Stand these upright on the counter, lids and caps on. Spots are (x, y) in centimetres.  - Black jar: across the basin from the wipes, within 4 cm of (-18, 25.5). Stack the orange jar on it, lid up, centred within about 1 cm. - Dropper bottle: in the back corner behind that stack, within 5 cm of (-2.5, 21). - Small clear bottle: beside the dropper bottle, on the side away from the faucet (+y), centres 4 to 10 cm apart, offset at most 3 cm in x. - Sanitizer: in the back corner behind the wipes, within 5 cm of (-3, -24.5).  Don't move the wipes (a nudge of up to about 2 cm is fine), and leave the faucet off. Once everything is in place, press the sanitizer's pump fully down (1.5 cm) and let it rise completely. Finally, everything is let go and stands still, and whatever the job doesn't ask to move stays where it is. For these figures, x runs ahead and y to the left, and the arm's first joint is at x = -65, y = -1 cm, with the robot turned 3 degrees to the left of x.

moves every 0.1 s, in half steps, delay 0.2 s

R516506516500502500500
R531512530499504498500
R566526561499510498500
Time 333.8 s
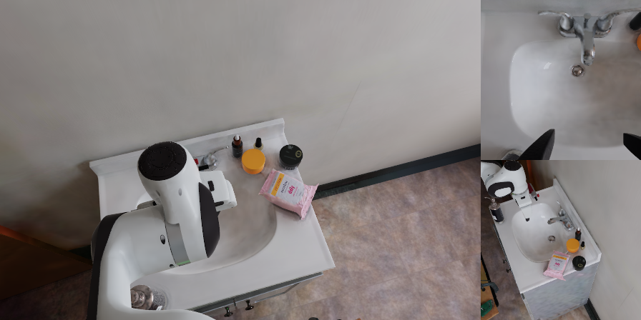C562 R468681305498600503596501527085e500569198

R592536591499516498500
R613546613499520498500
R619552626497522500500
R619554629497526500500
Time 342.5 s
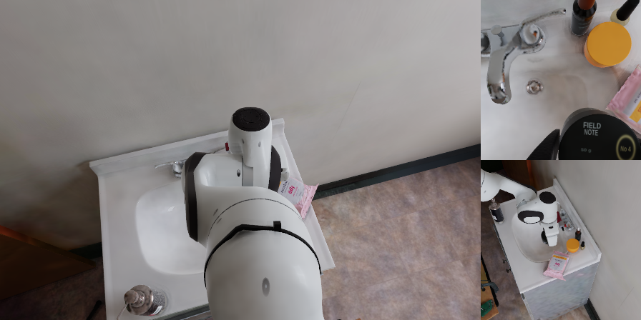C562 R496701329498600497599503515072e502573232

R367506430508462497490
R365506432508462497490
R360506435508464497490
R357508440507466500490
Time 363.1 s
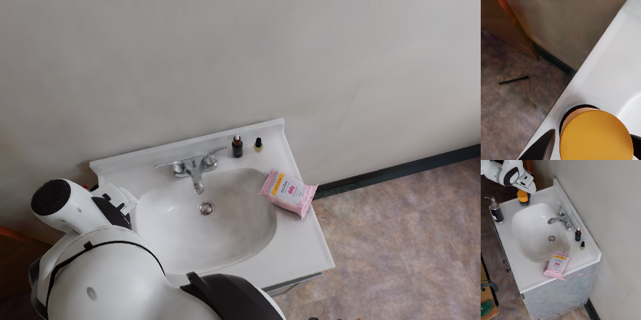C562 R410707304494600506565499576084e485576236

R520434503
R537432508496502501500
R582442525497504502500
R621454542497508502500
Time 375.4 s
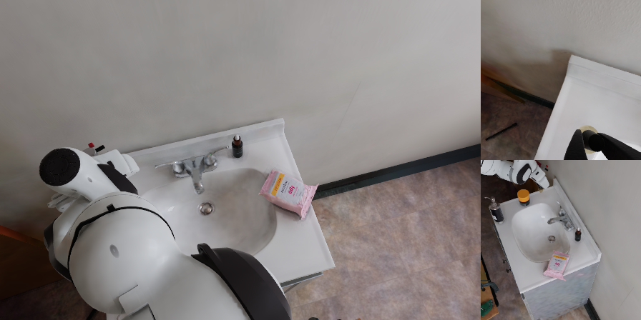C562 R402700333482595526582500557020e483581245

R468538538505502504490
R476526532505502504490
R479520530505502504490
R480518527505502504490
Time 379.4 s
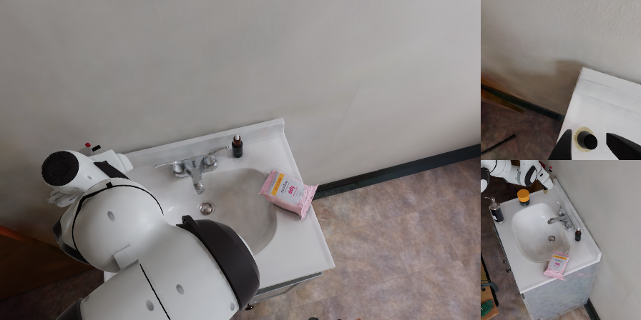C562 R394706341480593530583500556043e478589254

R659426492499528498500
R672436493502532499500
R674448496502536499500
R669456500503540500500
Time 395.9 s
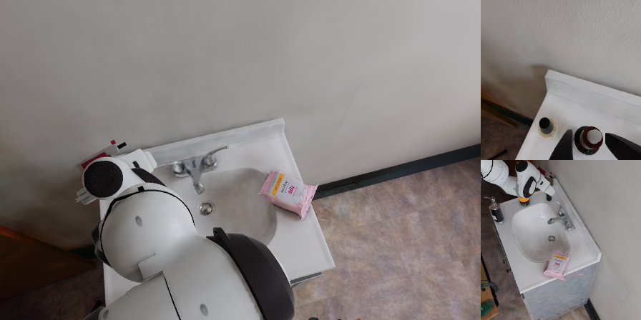C562 R409702344471587541582500557041e485583250

R525410460
R540408422491508491500
R551412390486510488500
R559426359481516484540
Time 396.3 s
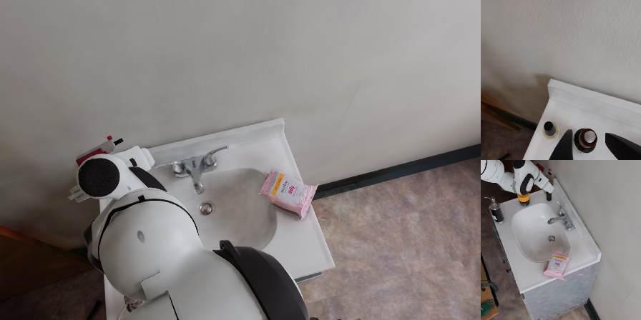C562 R409693342470586542583502555041e488579243

R565434343478518483540
R569444338477520482528
R569448338476522483509
R566454337474522484500
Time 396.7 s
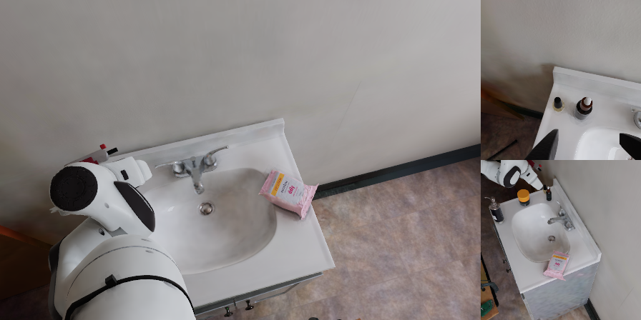C562 R415681325478590537588502547079e491571223

R561456338473524487500
R556460337473526490500
R554462338474526491500
R555466336474524491500
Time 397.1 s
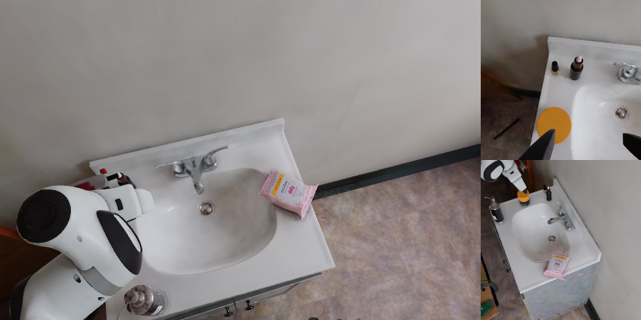C562 R424675303489596527593500536084e497569200

R555468336475524493500
R550472344479520495500
R547474353482518498500
R537480380486512500500
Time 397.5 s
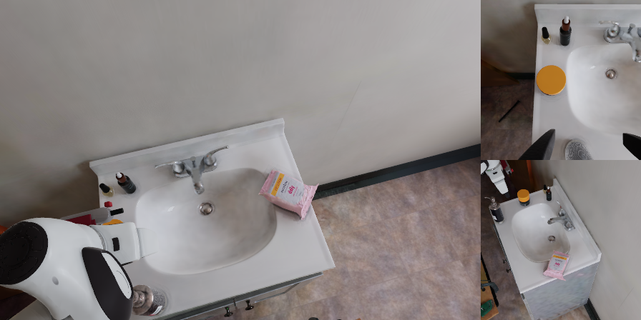C562 R432671280497599516597499524084e505573181

R529484406488508501500
R515490438492504503500
R505494462494500502500
R497496478494500502500
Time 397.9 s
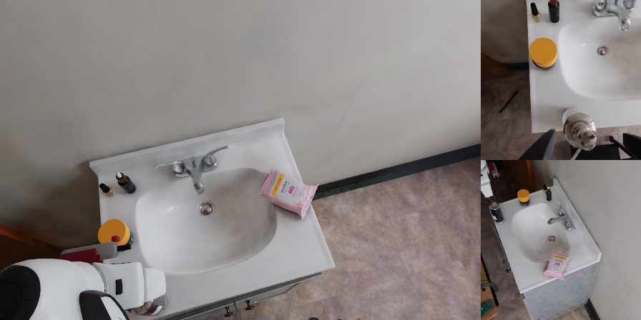C562 R439668265499599512599499517084e513579167

R493498483491498501500
R490498485491498501500
R487498485491498501500
R487496489494498502500
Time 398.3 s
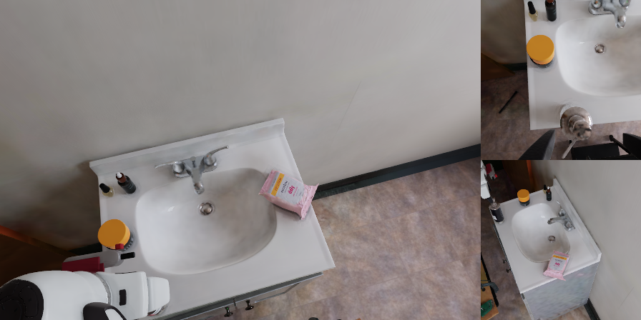C562 R440668262499599512599499516084e515581163

R488494494496496501500
R490494497
R493496500
R496500501
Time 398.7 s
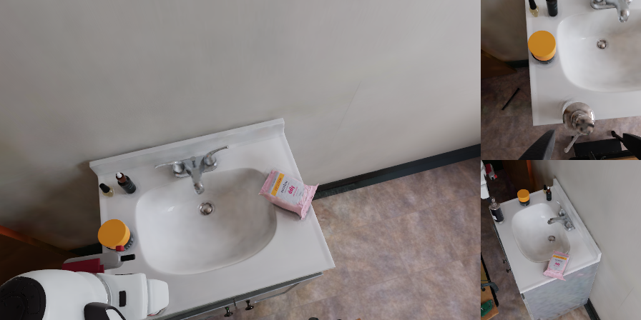C562 R439668261498600509599500515084e515581163

hold
hold
hold
hold
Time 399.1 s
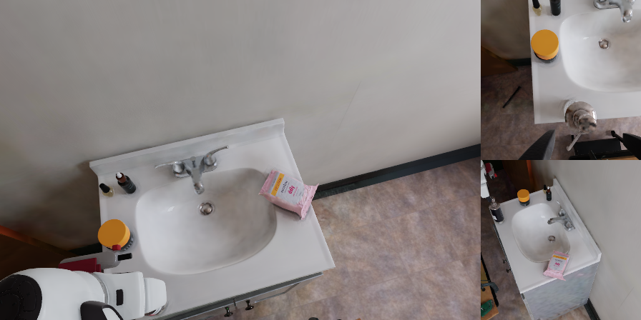C562 R439667261498600509599500517084e515581164

hold
R502498503
R502498503
R502498503
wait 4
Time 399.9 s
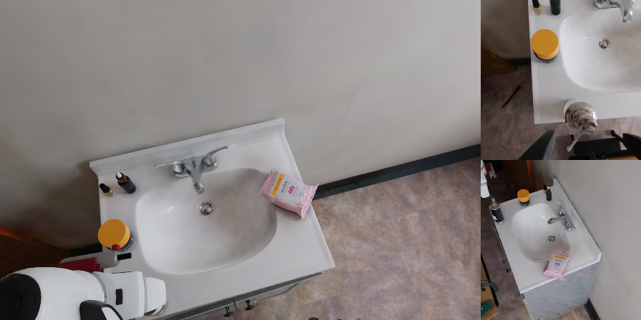C562 R439667261499600508599500517084e515581164

R504518502
R508538504
R508564504
R506588508
R504600509
R501606509
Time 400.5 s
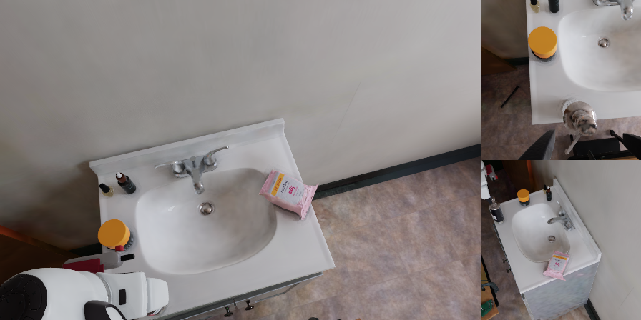C562 R439671261499600508599499517084e514580165

R499602508
R497596507
R497578507
R498562504
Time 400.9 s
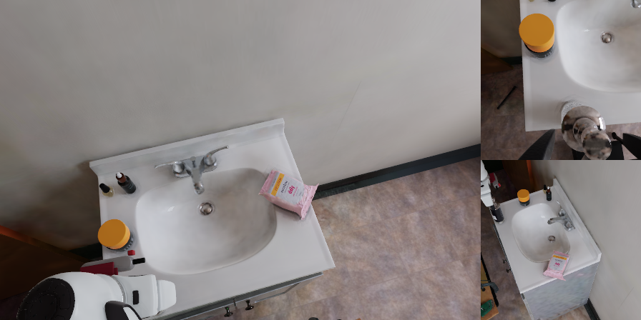C562 R440685262499600509599499517084e510577170

R498544504
R497532502
R497522502
R498516501
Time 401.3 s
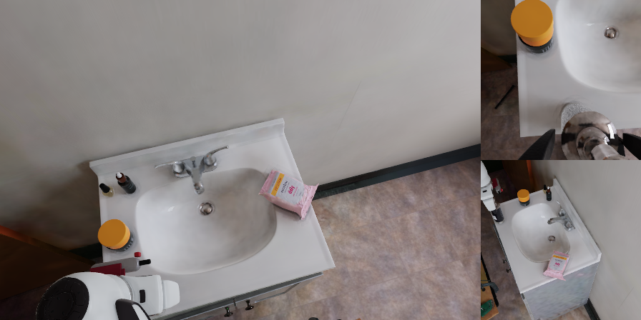C562 R440692262500600508599499517084e507574175

R500512500
R500510500
R500510500
R500510500
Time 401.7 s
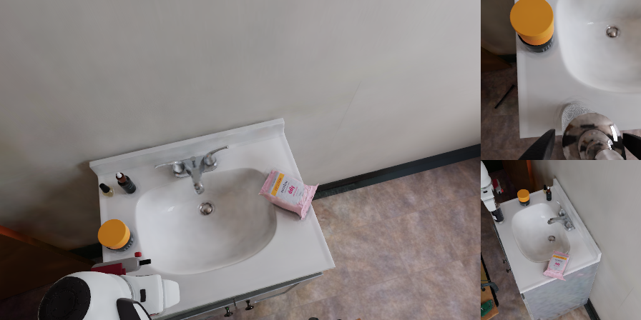C562 R440694262500600508599499517084e506574177

R500510500
R500508497
R499504498
R498502497
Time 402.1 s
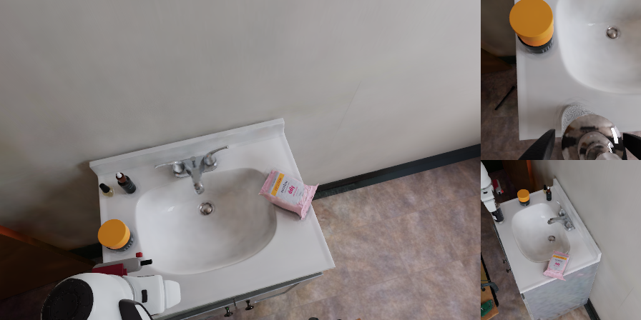C562 R440694263499600509599500517084e506574177

R498500497
R498500497
hold
hold
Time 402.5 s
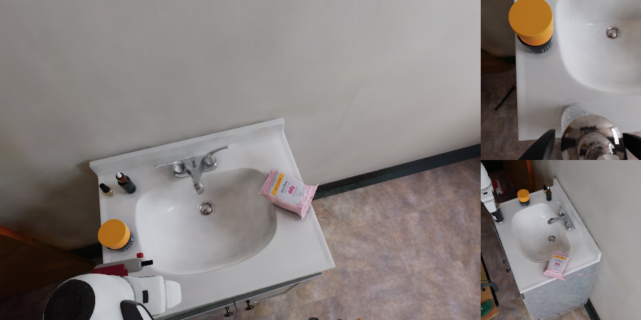C562 R440695263499600509599500517084e506573177

hold
hold
R500498500500502500460
R500498500500502500460
R500498500500502500460
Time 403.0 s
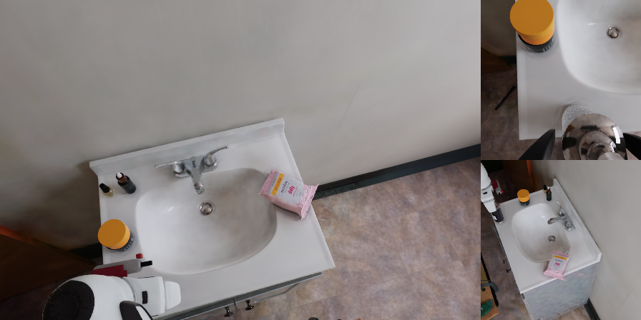C562 R440695262499600509598500517077e506573177

R500498500500502500460
R500498500500502500460
R500498500500500500460
R500476500
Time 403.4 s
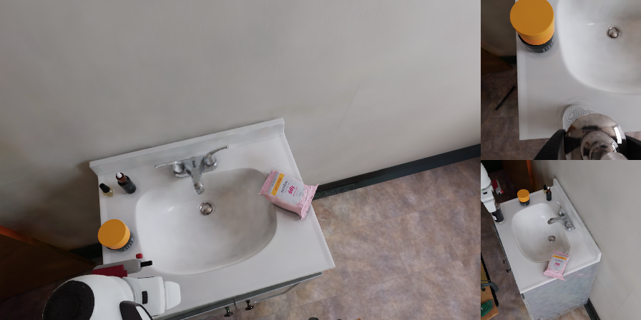C562 R439695262498600509599500517062e506573177

R500454500
R510420510
R517386524
R539384558
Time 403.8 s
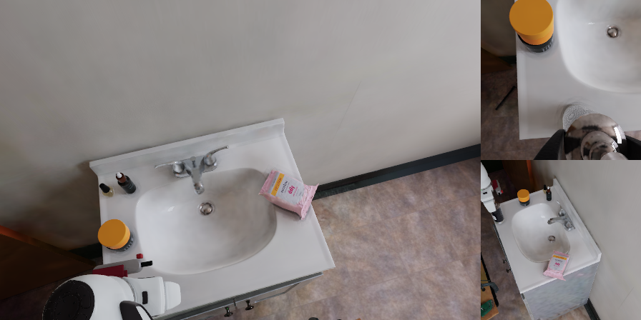C562 R440694262499600508599500516062e506574176

R562396586503494498490
R591422617503494498490
R608442634499492496490
R616456646499492496490
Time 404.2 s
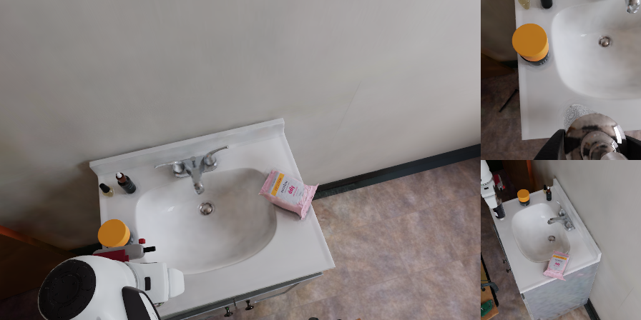C562 R444682269497600509599502515062e510576172

R614464650497492495490
R609468653497492495490
R606472658497490495490
R606472663498490497490
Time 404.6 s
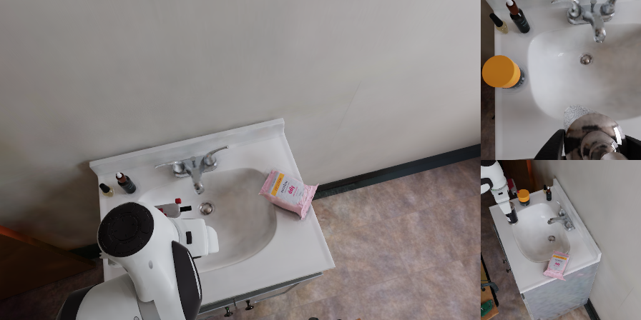C562 R461677287497599510599502516062e506574177

R607474667499490496490
R609476670499490496490
R612476671501490494490
R613476672501490494490
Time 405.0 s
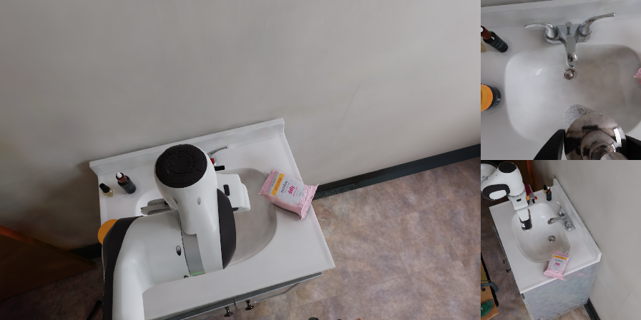C562 R476675307496600508598502518062e503570192

R615476671501490494490
R616476670499490496490
R618476669498490494490
R620478665497490495490
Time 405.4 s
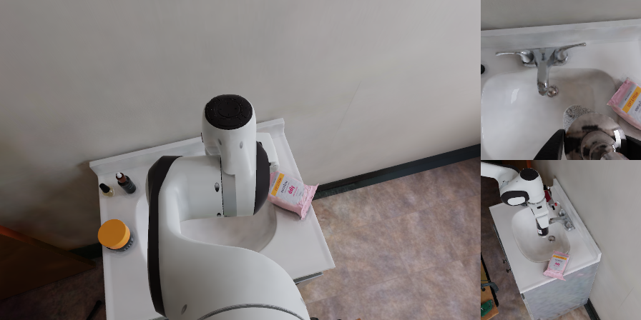C562 R491673328496599510598502519062e503569211

R619478663497490495490
R614484657495490496490
R610488650495490496490
R588508626494492499490
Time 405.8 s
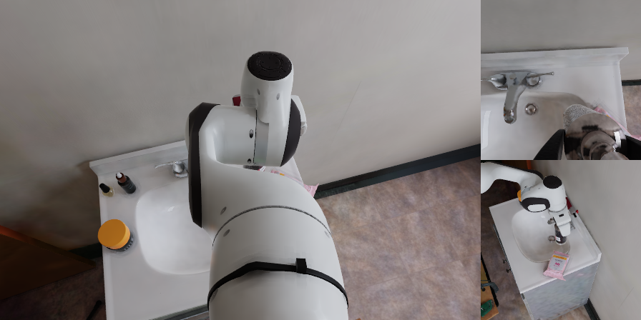C562 R508671350497599511598500521062e504572229

R571526606496492501490
R548558574496492501490
R533580550496492501490
R523574533498494501490
